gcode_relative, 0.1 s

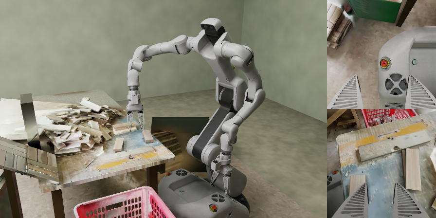R 491 -117 78, 19 37 -91, 88 -47 -1, 66. L 120 252 -289, 14 0 -99, 0 -100 0, 119. Base. Camera 1386 1402 854, -55 -76 -34, -81 59 0

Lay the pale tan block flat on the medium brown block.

T1 G91 G1 X23.9 Y-3.9 Z0.1 A-0.2 B-0.1 C-1.6 S68.2
T2 G91 G1 X0.0 Y0.0 Z0.0 A0.0 B0.0 C0.0 S119.2
